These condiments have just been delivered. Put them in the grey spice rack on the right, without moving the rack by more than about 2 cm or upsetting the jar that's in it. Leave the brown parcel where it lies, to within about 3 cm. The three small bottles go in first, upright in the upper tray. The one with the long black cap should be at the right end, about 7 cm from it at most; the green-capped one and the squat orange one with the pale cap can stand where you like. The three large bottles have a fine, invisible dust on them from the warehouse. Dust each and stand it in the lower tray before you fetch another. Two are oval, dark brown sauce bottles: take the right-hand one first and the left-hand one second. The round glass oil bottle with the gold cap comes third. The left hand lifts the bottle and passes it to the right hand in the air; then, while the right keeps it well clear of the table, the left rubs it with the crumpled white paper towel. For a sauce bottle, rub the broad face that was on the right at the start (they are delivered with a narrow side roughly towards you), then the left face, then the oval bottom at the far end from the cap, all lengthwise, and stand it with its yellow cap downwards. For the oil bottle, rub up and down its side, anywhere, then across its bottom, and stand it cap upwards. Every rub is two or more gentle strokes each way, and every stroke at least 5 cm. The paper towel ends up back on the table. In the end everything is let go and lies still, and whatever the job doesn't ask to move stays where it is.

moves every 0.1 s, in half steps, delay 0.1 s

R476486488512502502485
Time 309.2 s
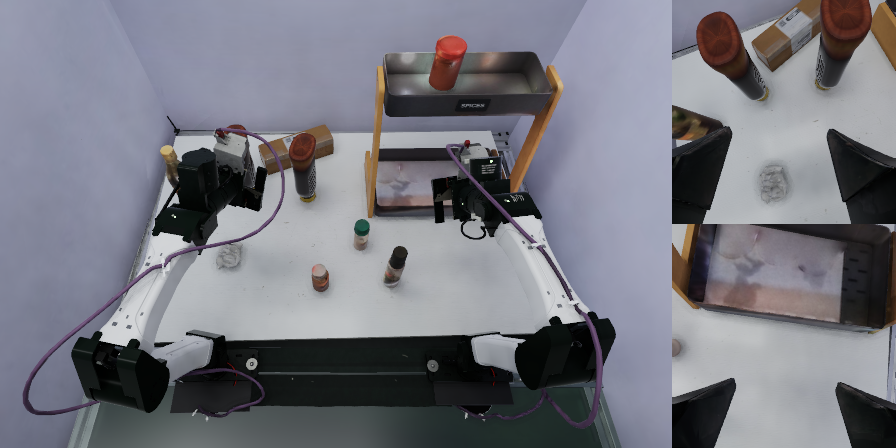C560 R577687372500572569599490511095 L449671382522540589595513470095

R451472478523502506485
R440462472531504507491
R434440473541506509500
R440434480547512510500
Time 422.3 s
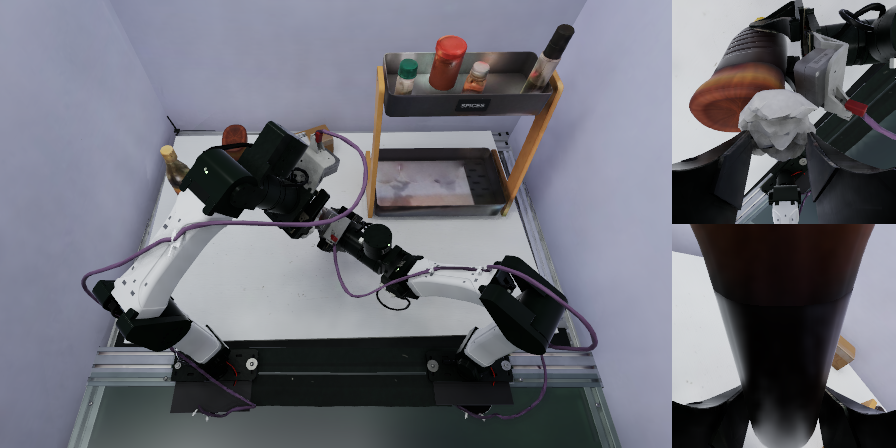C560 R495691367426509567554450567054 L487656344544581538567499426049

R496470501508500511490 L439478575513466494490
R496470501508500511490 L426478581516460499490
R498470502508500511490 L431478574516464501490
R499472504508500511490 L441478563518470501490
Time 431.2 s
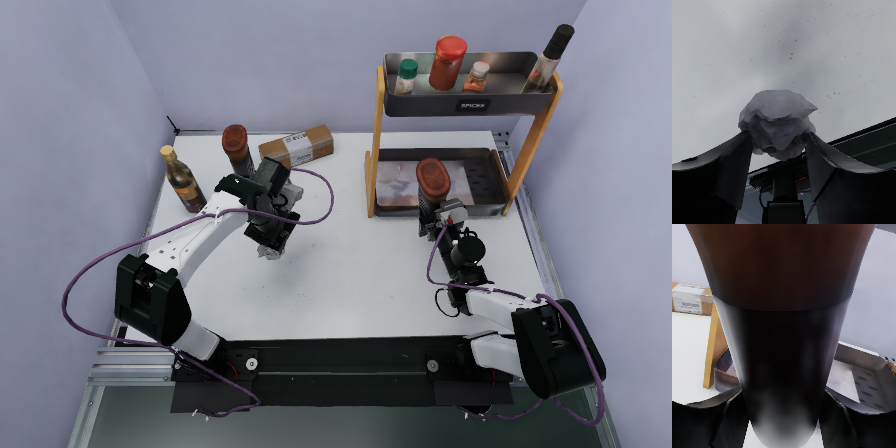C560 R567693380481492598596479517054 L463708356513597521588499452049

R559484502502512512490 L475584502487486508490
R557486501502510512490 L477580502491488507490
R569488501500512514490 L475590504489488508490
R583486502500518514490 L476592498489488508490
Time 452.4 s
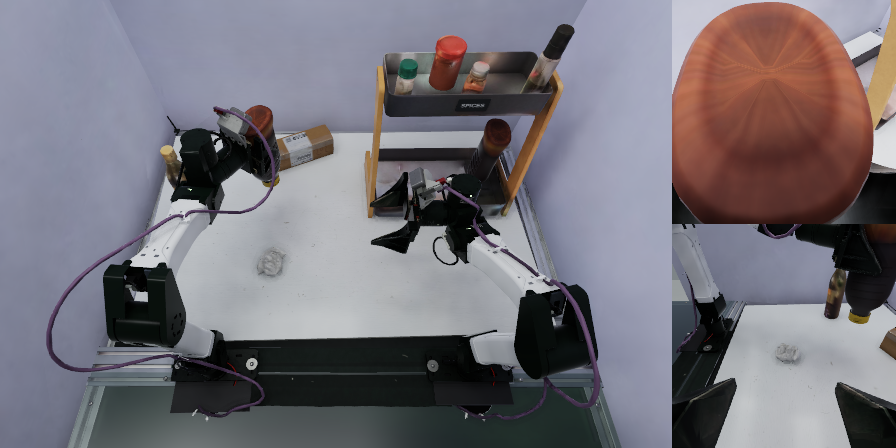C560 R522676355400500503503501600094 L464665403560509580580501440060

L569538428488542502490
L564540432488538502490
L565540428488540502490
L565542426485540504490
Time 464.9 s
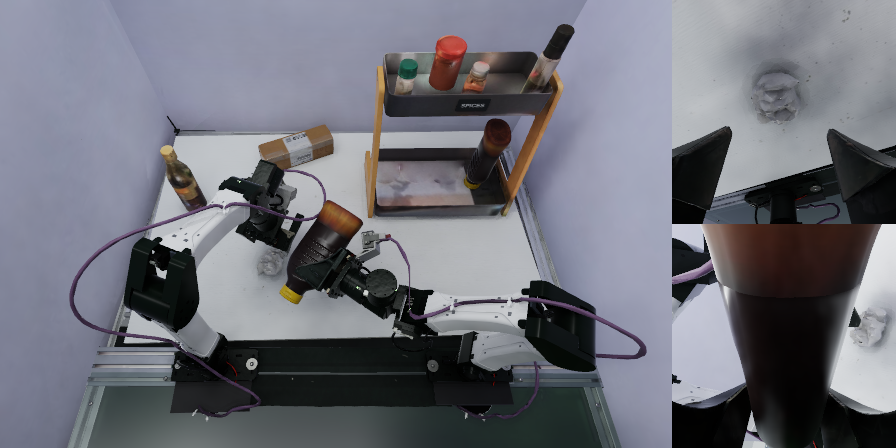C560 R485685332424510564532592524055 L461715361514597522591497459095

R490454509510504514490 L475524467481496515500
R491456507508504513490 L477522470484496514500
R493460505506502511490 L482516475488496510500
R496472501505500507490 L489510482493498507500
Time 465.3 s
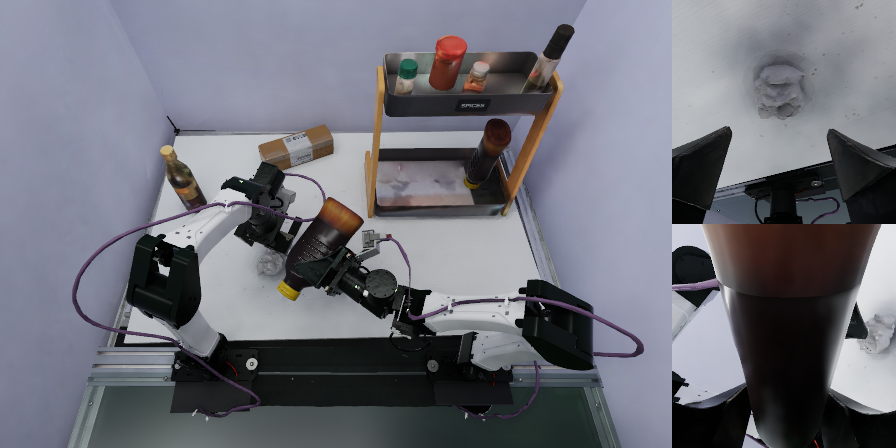C560 R484681333425503566527593526055 L459717358508598517592499460095

R498490500 L494506487495500503500
R500506498 L497506491
R500512498 L499504494
R500512498
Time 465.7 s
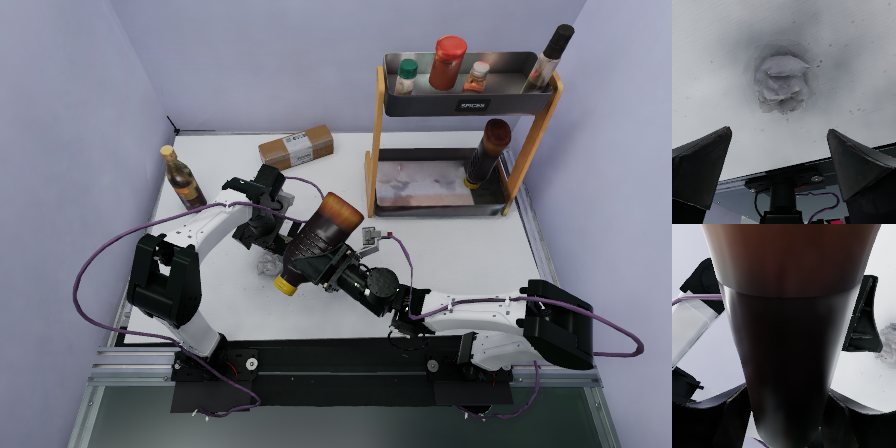C560 R484678333425500566524593527055 L458718357506599515592500461095

R500512498
R500512498
R500510498 L504498503
R500512498 L504498503
R500510498
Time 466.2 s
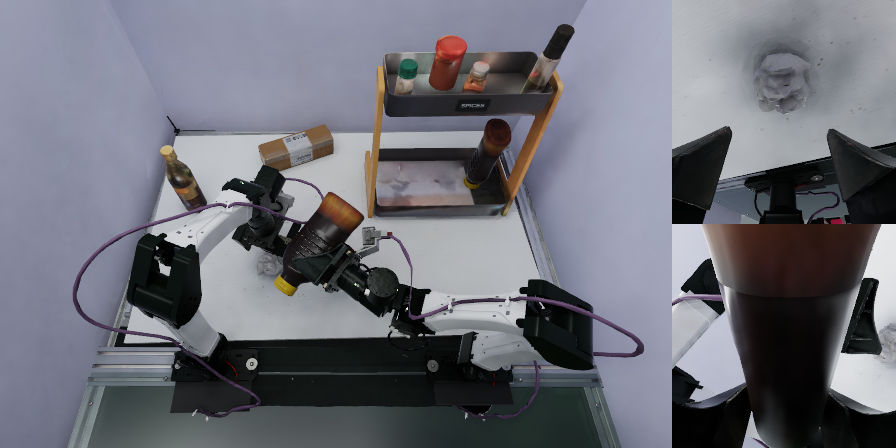C560 R484678333425501566525593527055 L458718356506599514592500461095

R502508498
R502506500
hold
hold
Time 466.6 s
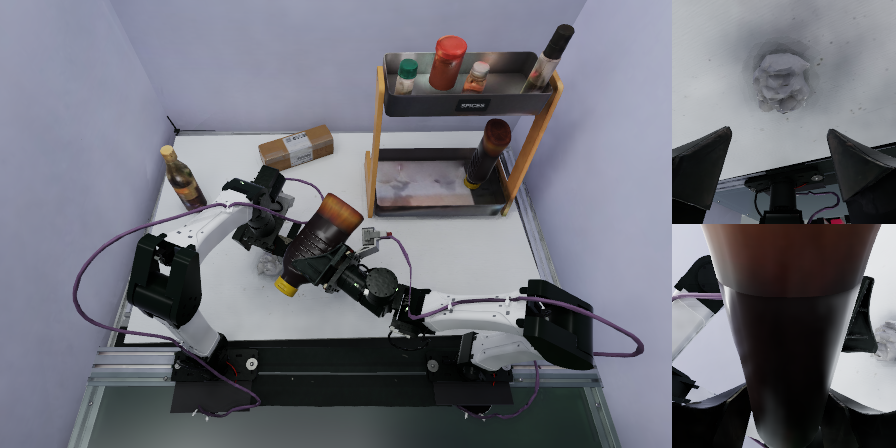C560 R484679333425502566526593527055 L458718356506599514592500461095

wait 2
L503522505502502500500
L507542505502504500500
L508544503
L505546507500504500500
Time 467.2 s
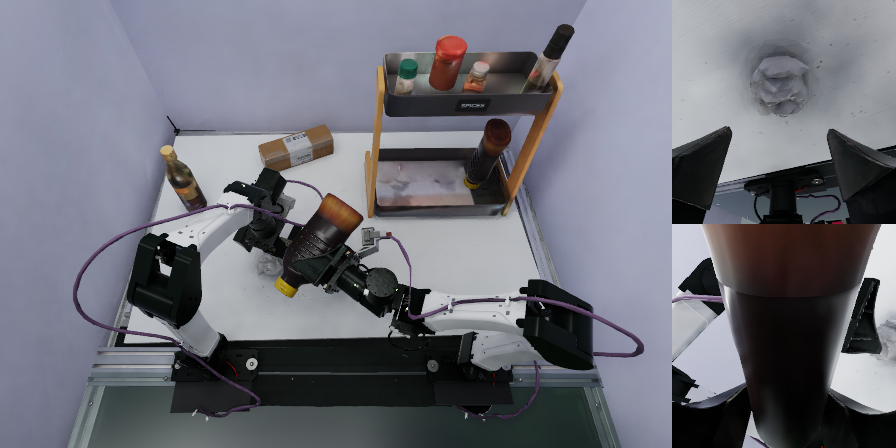C560 R484679333425502566526593527055 L458722356506599514591500460095

L504544511
L504542511
L503540509
L503534509502504498500
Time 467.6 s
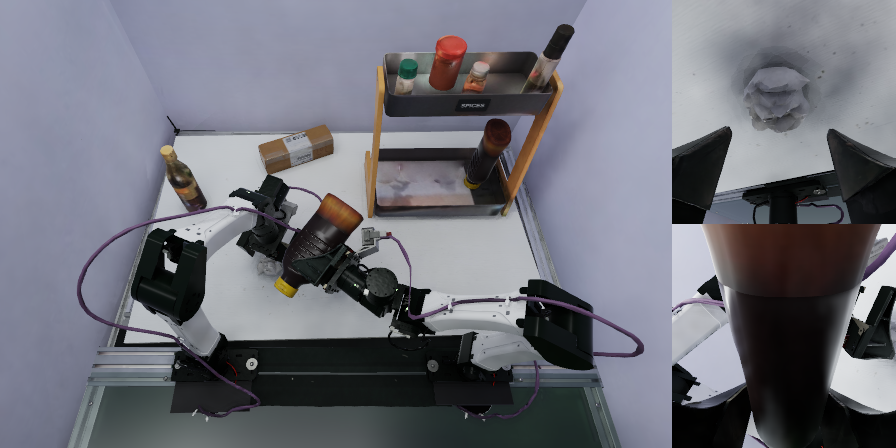C560 R484679333425502566526593527055 L459727356506599514591500459095

L503524509
L501522506
L501522506
L501526504
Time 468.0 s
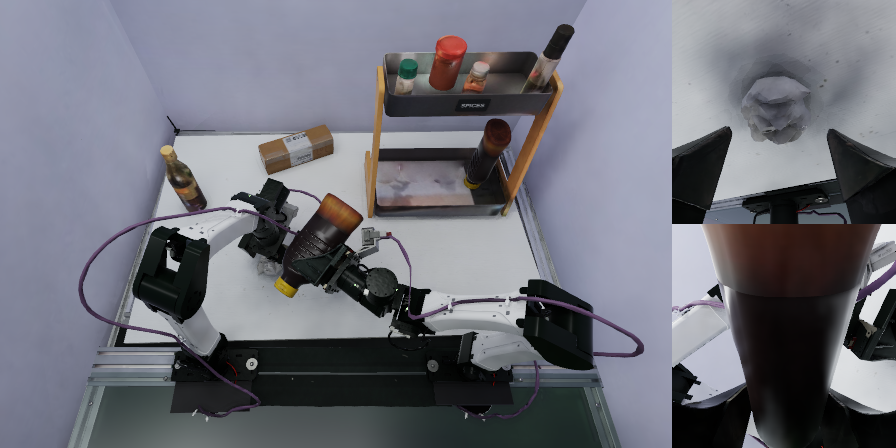C560 R484679333425502566526593527055 L459729357507599515591500459095

L500530502
L500524502
L499516504
L501510504
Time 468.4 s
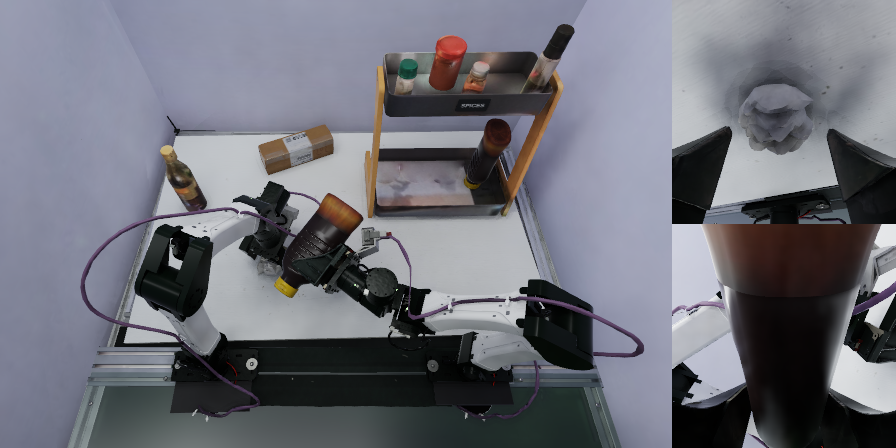C560 R484679333425502566526593527055 L459732356507599515591500458095

L501508504
L500508502
L500508502
L500506500
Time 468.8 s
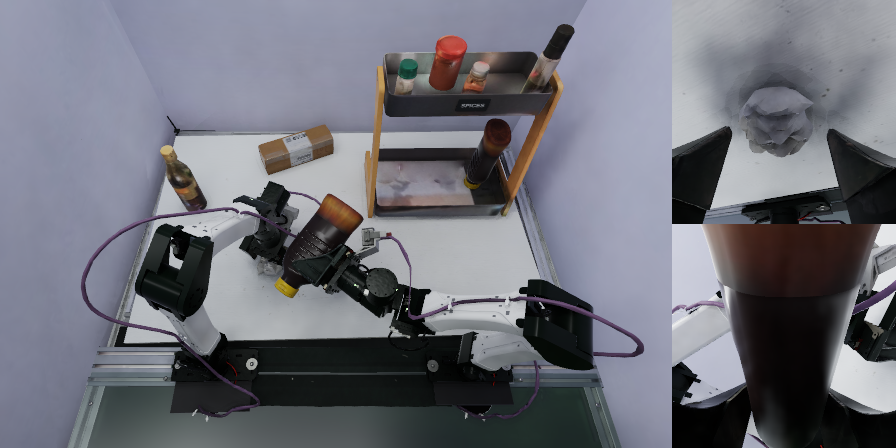C560 R484680333425502566527593527055 L459733357507599515591500458095

L500504500
hold
hold
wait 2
L500500500498500500460
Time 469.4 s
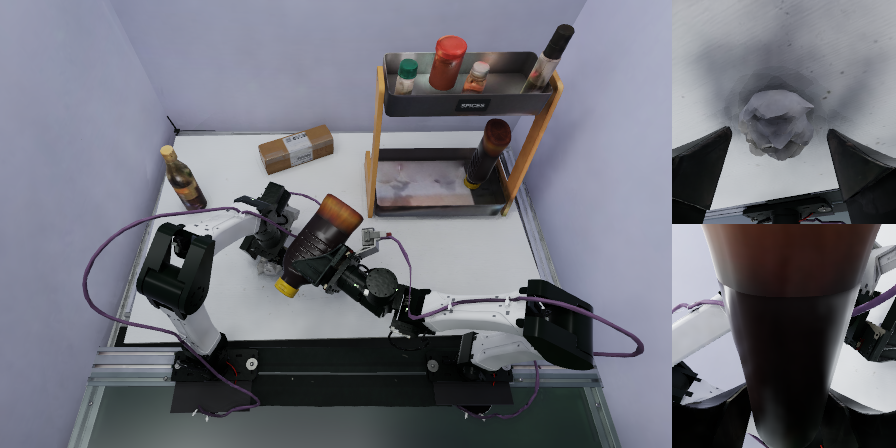C560 R484680333425502566527593527055 L459733357507599515591500457095

L500500500498500500460
L500500500500500500460
L500498500500500500460
L500498500500500500460
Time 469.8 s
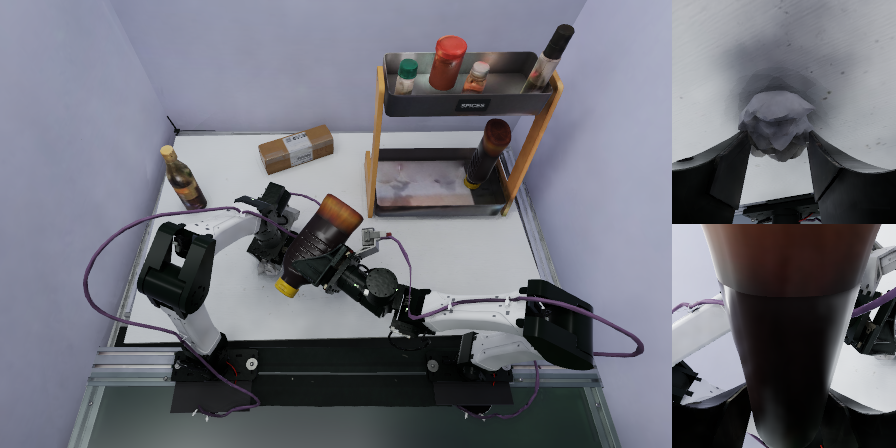C560 R484680333425502566527593527055 L459734357507599514590500457049

L500498500500498500460
L500498500500498500460
L500498500500498500460
R500508502 L500472500
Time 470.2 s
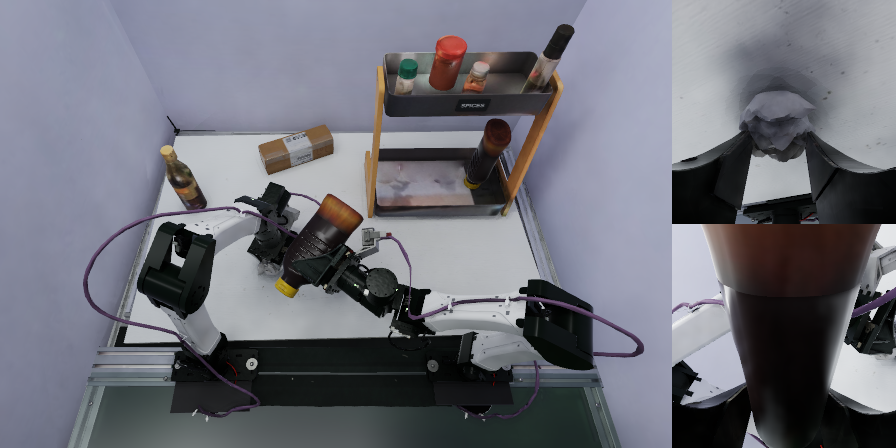C560 R484680333425502566527593527055 L459734357507599514590500457049

R499520506 L500448500
R499528508 L500418500502502498490
R496534510 L502394502507504495490
R494538513 L502380498511504494490
R492534509 L501406494509504495490
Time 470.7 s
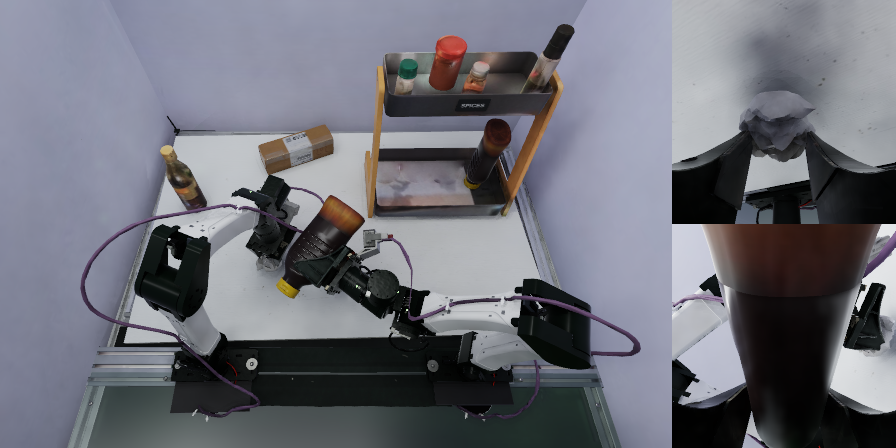C560 R484682333425501566526593527055 L459723358507598516590500457049

R492530509 L500410488507506495490
R492528509 L498412486507508495490
R492532511498500498490 L500396486509512493490
R492532511 L504404490511510492490
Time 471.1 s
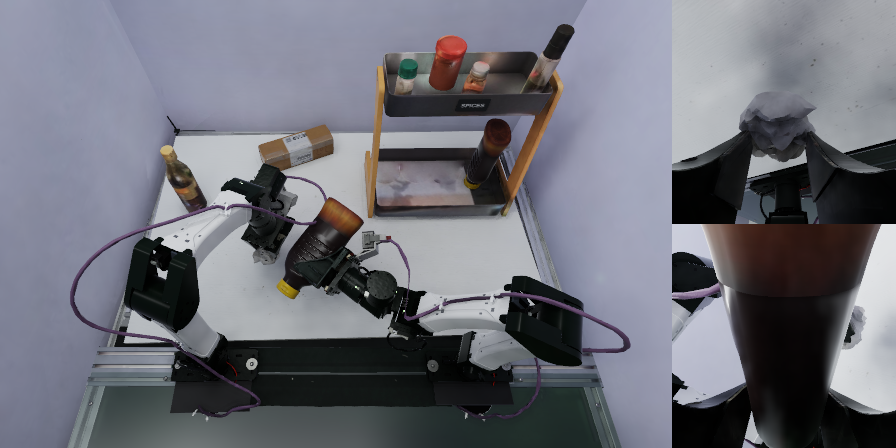C560 R484685334425501566525593527055 L459712357509598518589500455049

R492534513 L506400489512510490490
R490532513 L505404483511512492490
R489534514 L507396481511514492490
R490532513 L507410483511512492490
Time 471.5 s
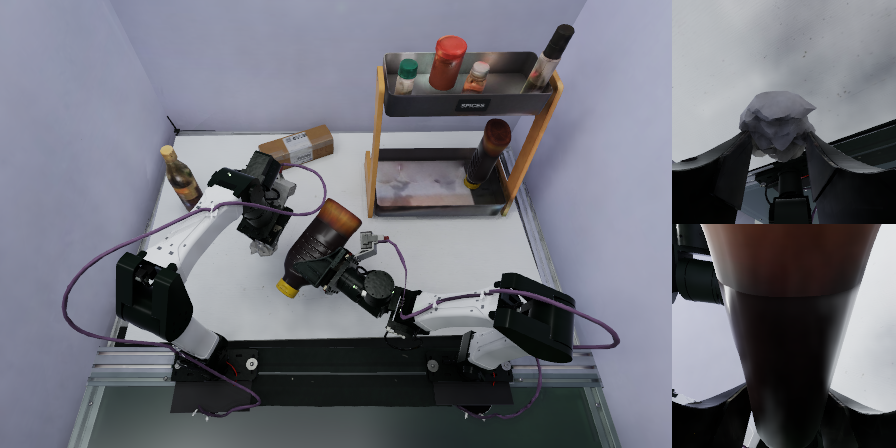C560 R483688336425502567526593527055 L460700357514596523587499451049

R486528512 L511406480512512490490
R484524514 L516406474512514490490
R481522517 L521396471514514490490
R481516515 L518412475514514490490
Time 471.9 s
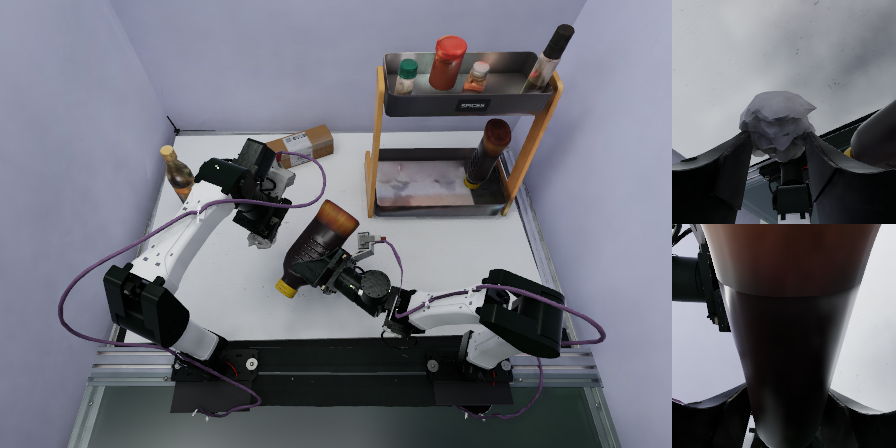C560 R482691337425503566527592527055 L462690356518595527585499448049

R472504520 L523412469514514490490
R464490522 L530416466514514490490
R457482527503500507490 L538412466514514490490
R446468530503500507490 L555416464516514486490
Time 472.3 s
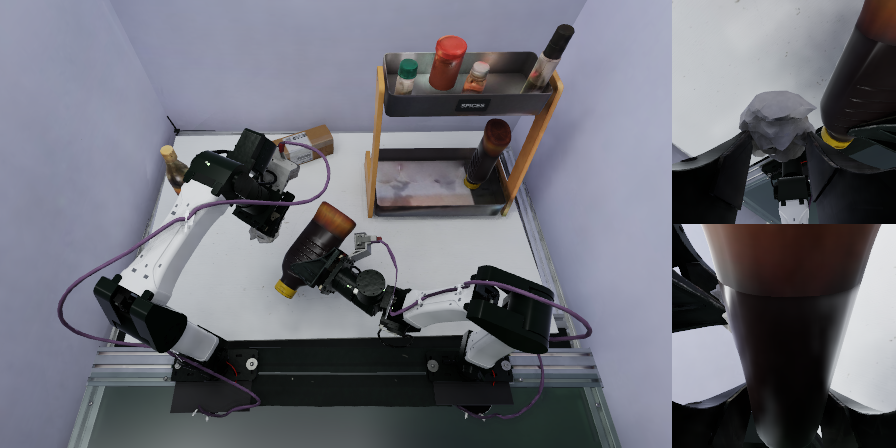C560 R480694339425505566529592526055 L467676353525591532581499441049

R444462529503500507490 L561430463516512486490
R454466523503500505490 L548452469512508490490
R467478517 L542476479511504492490
R482500511 L536490488513500494490
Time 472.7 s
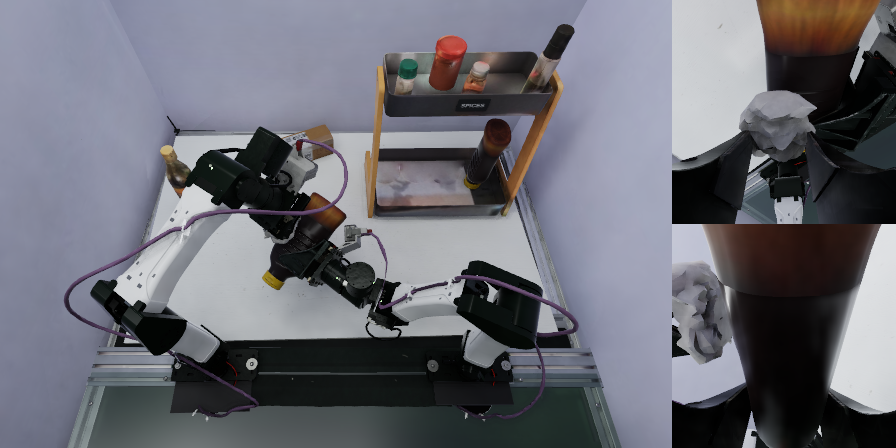C560 R474688341425500566524593528055 L476670348532589533575498434049

R486512510 L534496493513500492490
R486512510 L530506501513498492490
R486510510 L518508513513496492490
R487510508 L513508518513494492490
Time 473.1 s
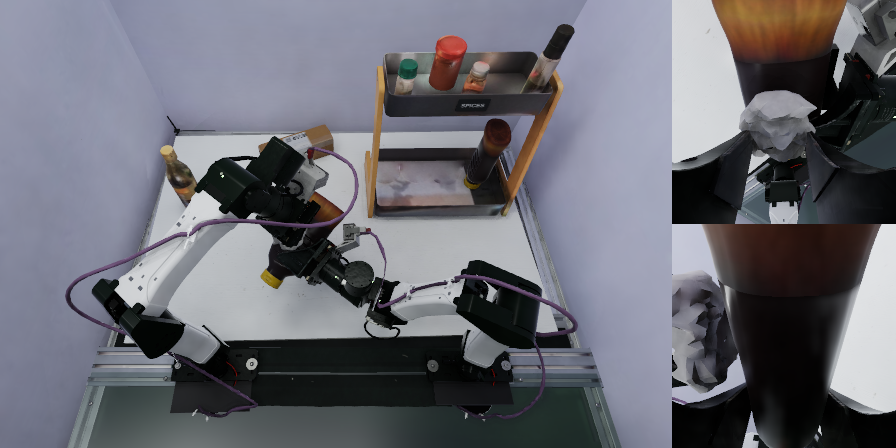C560 R474689342425501566525593527055 L480673346532589533574498432049

R491504507 L513502518513496492490
R495496503 L511498518513496492490
R500494502 L512496516511496492490
R498490500 L512500514511496494490
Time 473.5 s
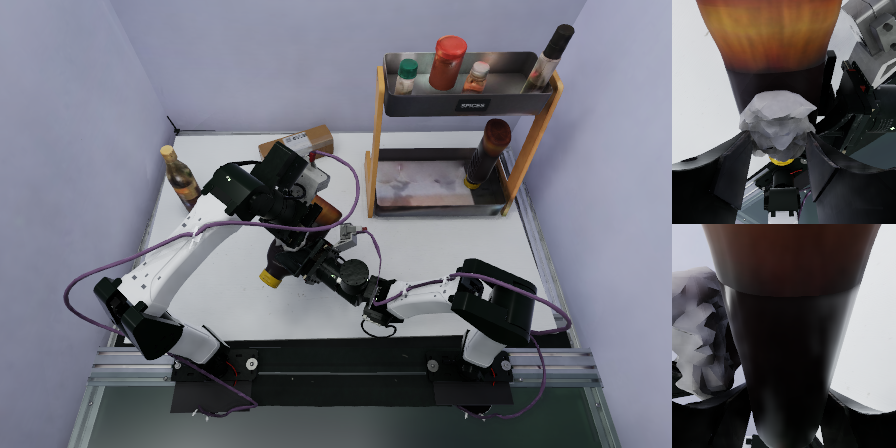C560 R473691343426504567528592526055 L480676348532588534574499433049

R498488498 L512502514511496494490
R497486495503498505490 L510500514511496494490
R497482495503498507490 L510496512509498493490
R496480497503498507490 L508492511509498495490
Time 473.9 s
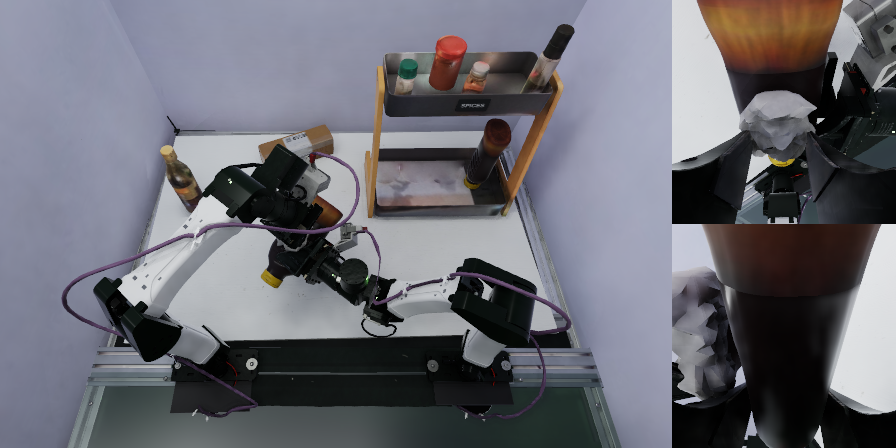C560 R473692343426506567530592525055 L481678348533588535574499433049

R496480497503498507490 L509492510509498495490
R496480497503498507490 L508492511509498495490
R496480497503498507490 L509492510509498495490
R496480497503498507490 L509492510509498495490
R496482497503498507490 L507492509507498495490
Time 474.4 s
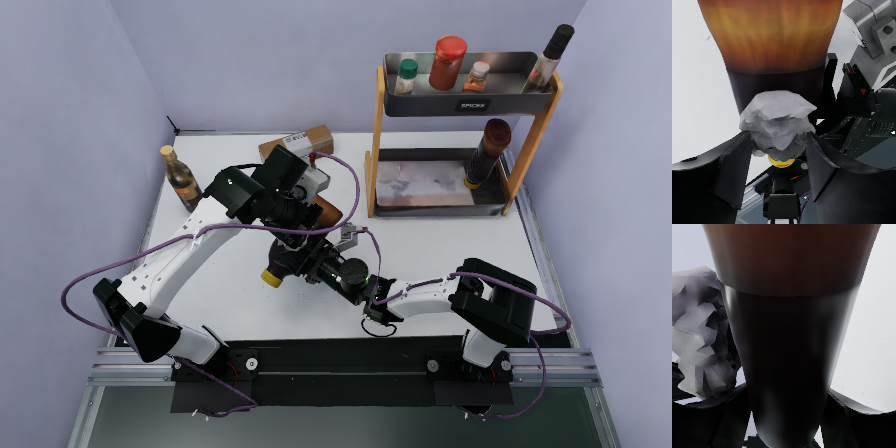C560 R473692344426505567530592525055 L481677348533587537575500433049

R497482495503498507490 L507494507
R499486496503498505490 L505498507
R499488496 L503500505
R499488496
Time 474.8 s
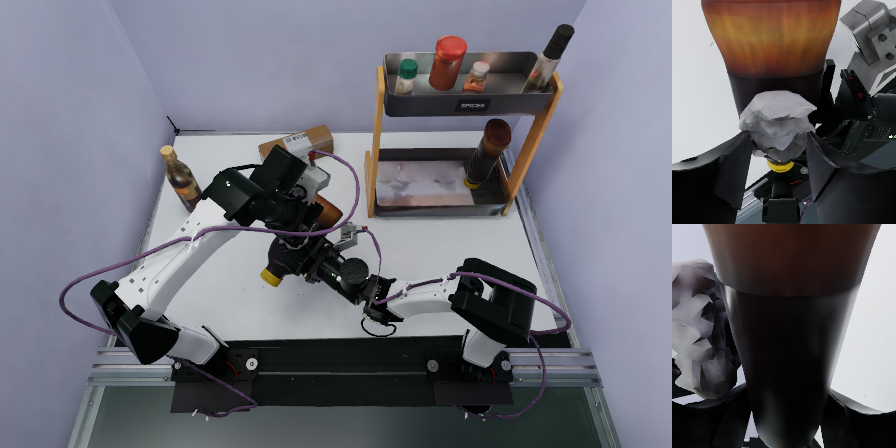C560 R473691344426504567529592526055 L482676349535585539575500434049

R499488496
R499488496
R499488496 L498504500
R499488496
R498490498
R498490498
R498488498
R498488498
R498488498 L514494516
R498490498 L529482533
R498490498 L546470554
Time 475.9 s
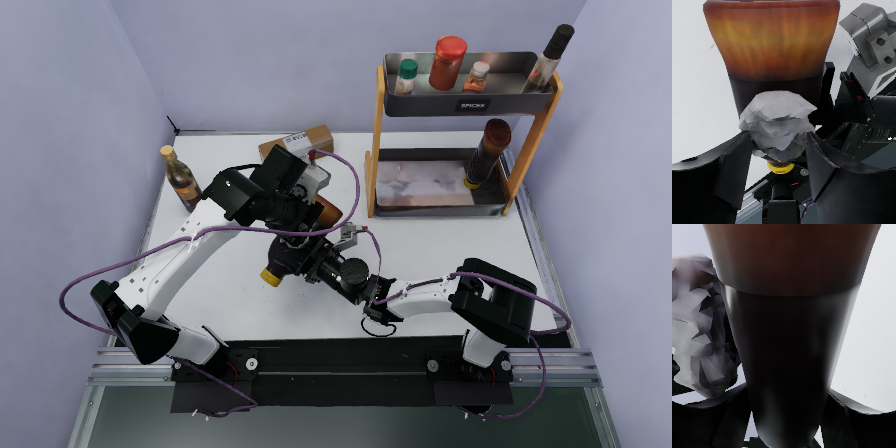C560 R473691344426504567529592526055 L483676350534586539575500434049

R498490498 L560462569
R499488496 L548472555
R499490496 L544476550
R499490496 L543476546
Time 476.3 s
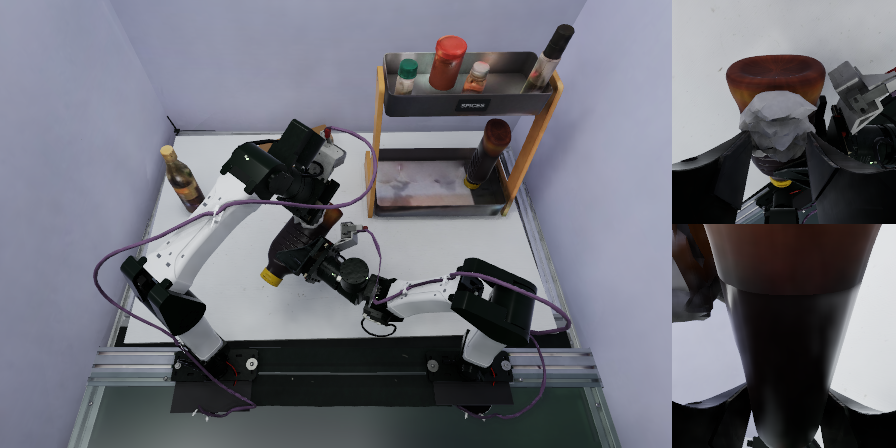C560 R473691344426504567529592526055 L491670360535585540575500434049

R499490496 L536478540
R498490498 L524490524
R498490498 L488512484495500505490
R498490498 L468524460
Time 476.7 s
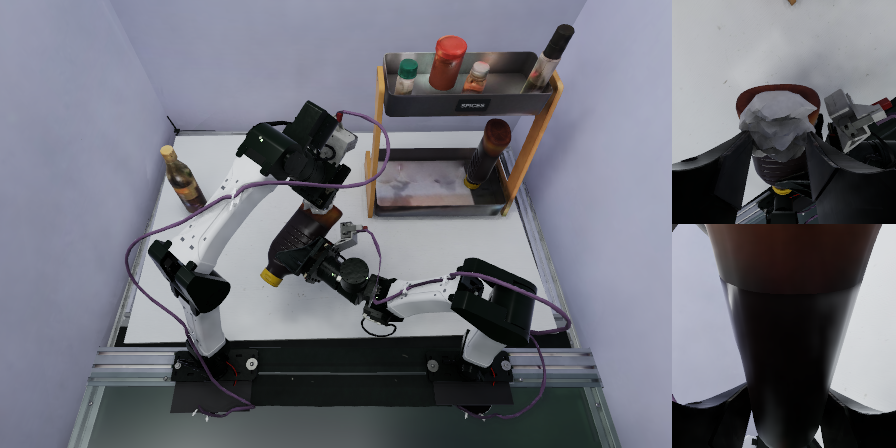C560 R473691344426505567529592526055 L495667366534585540575500434049

R500488498 L451536441
R501480504505502507490 L441540425
R507472517506508511490 L447538430493502503490
R512472526506512511490 L447542430491502503490
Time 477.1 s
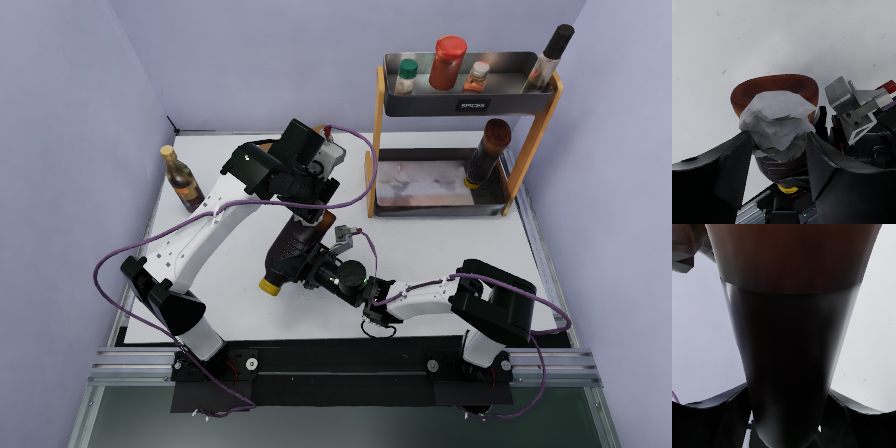C560 R471694339421508561530592526055 L489671359535584542576501435049

R512470528504514513490 L445544430491502505490
R510472524504512513490 L452540437491502505490
R509470522504510513490 L464530449489502506490
R507470517504508513490 L477520466491502505490
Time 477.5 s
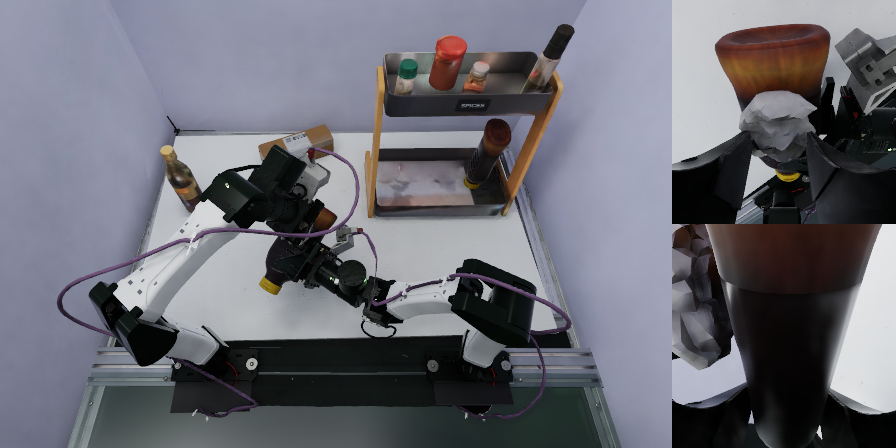C560 R472693341423507564531591527055 L481677350535583543576501435049

R503474509502504512490 L503502496491502505490
R500478502500502510490 L520488515491502505490
R497478495500498510490 L537474534491502505490
R495480491500496510490 L548466551491502505490
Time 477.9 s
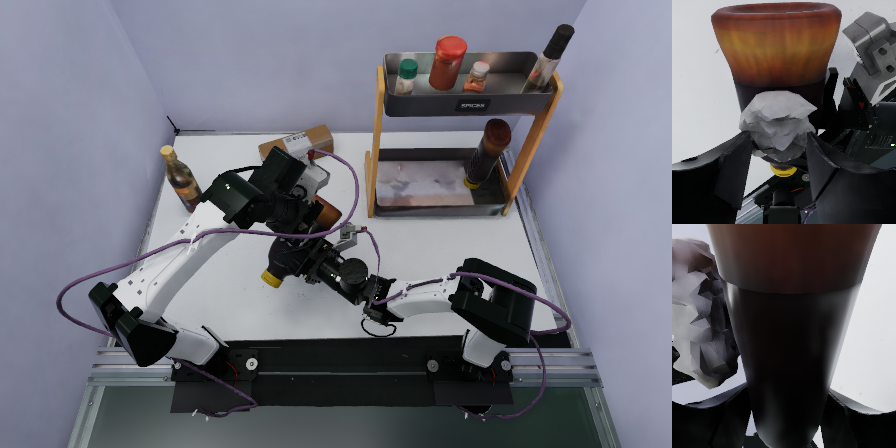C560 R474692344427506568531591526055 L483676352535584542576501435049

R490484484501492508490 L547464546493502503490
R486484477501490508490 L547464546
R487486478501490506490 L545466544493502503490
R487488478501490504490 L535474532493502503490
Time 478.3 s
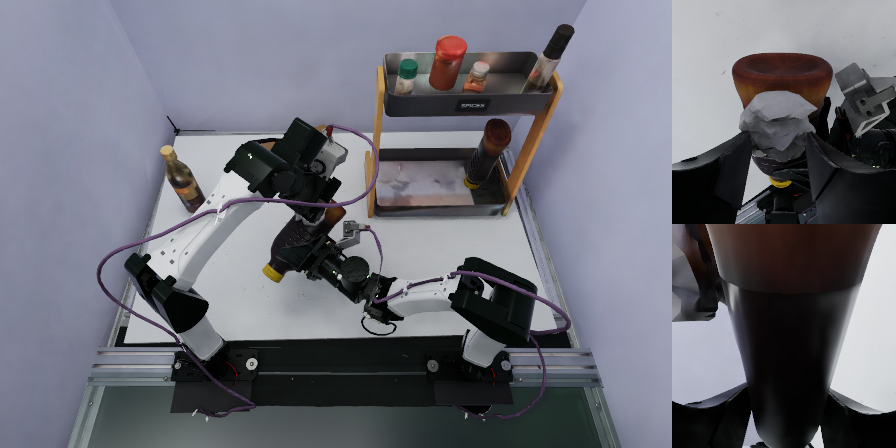C560 R474691346428504570529592525055 L493670363535584542576501435049

R489492482502490502490 L522486516493502503490
R492492485504492503490 L510494502493502503490
R494492487504492503490 L487508478
R495492493504496503490 L472520459
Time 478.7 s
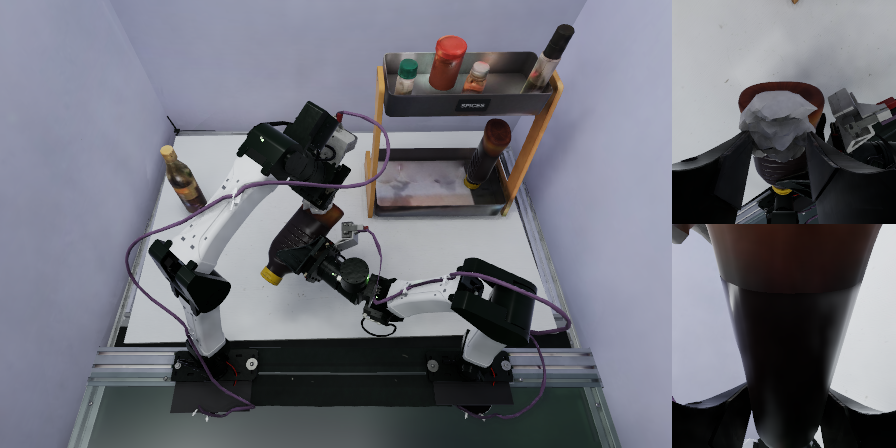C560 R473691343426504567528593525055 L495668366533585540576501435049

R500492500 L456534438
R503484507507502505490 L446536424
R509478520507508507490 L449536431494502501490
R514476529507514507490 L449540431493502503490
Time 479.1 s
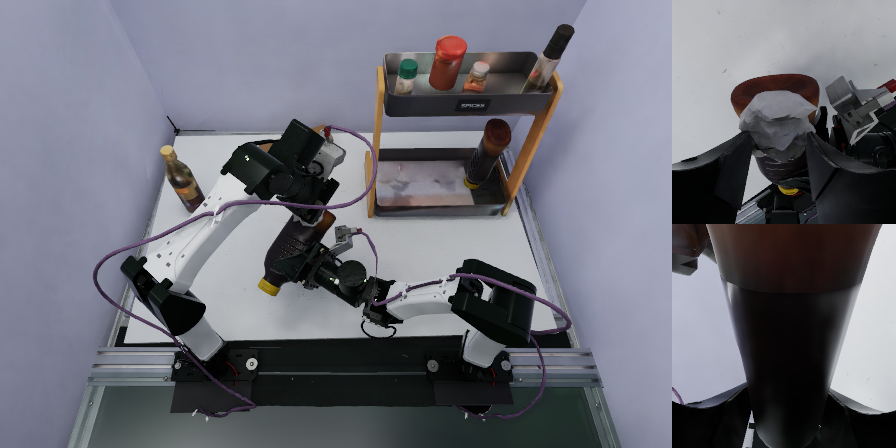C560 R471693339421507561529592526055 L489671359534584542576502435049

R514474529507514509490 L449544431491502503490
R512474526504514511490 L455538440491502505490
R511470522504512513490 L465528452489502504490
R507472517504508513490 L477518466491502505490
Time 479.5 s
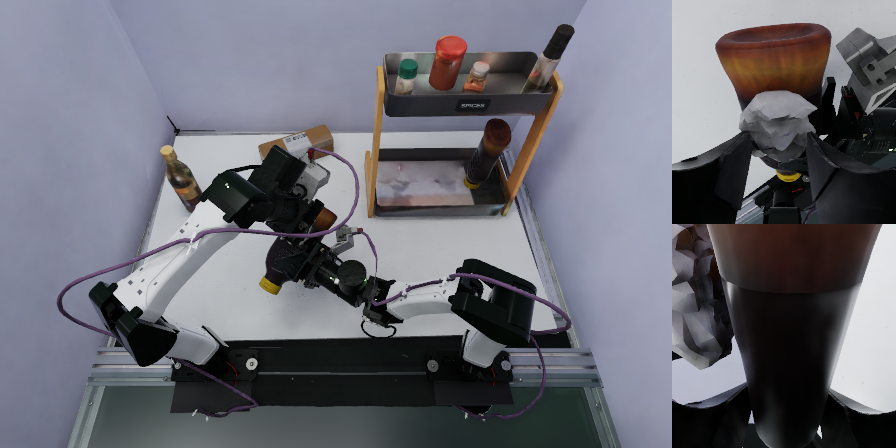C560 R472693341424507564531591527055 L481677350535583543576502435049

R503476509502504511490 L503502494491502505490
R500478502502500511490 L520488513491502505490
R496478497502498511490 L537474534491502505490
R495482491501496508490 L551464549491502503490
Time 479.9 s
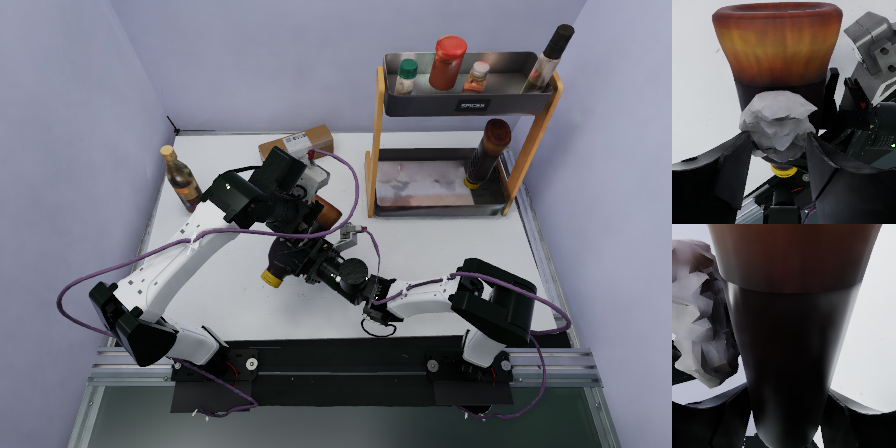C560 R474692345428505569531592526055 L484676353534584542576502435049

R491486482501492506490 L547464546494502501490
R484488473501488506490 L547464544494502501490
R486490475501488504490 L547466544493502503490
R486492477501488504490 L537474532493502503490
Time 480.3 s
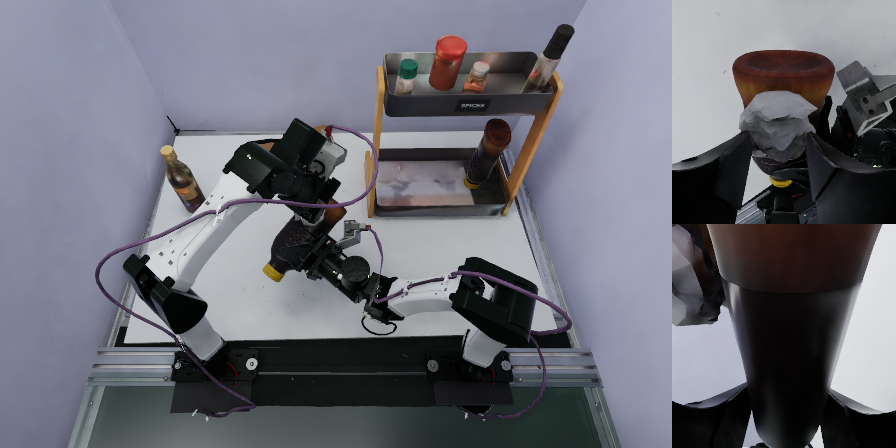C560 R474691346428504570529592525055 L492669363535584542576502435049

R489494482502490502490 L524488516491502503490
R492494487502492502490 L512498502493502503490
R492494489502494502490 L491508478494502501490
R495494493 L474520461
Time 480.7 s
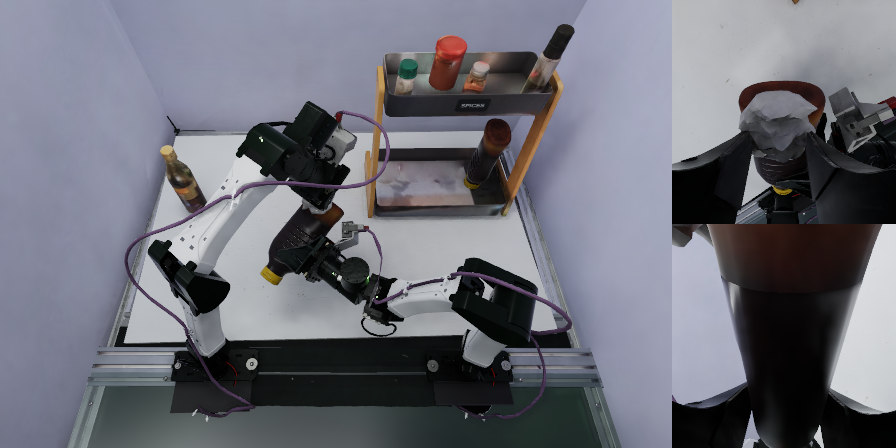C560 R473691344426504567528593525055 L495668366533585541576502435049

R498494498 L459534441
R501486504506500503490 L447536426
R507478519507508507490 L452534433
R513476531509514510490 L452538433494502501490
